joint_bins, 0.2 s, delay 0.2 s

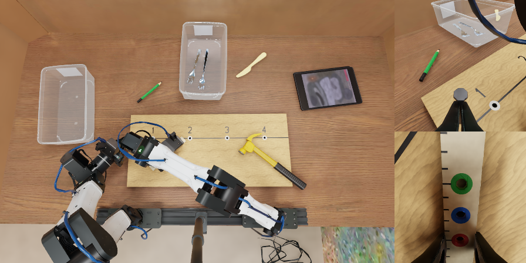R joints 62 136 112 -66 0 107, 224 152 35, -1 0 -100, -71 -70 0, 26. L joints 38 79 20 13 67 51, 287 272 115, 76 -57 -30, -62 -78 -9, 3. Camera 145 0 919, 20 2 -98, 0 -100 -2

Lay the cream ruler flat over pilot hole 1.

128 127 127 127 128 128 127 128 128 128 128 128 128 0
